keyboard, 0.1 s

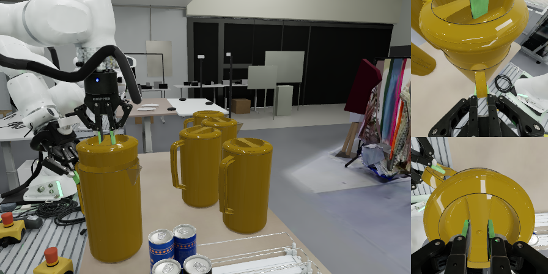R -242 189 671, 1 100 0, 99 -1 15, 21. L -341 313 717, 57 77 -29, -46 0 -89, 20. Camera 503, 0 26 96, 100 0 0

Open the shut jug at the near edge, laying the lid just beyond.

R> x21 L> x15
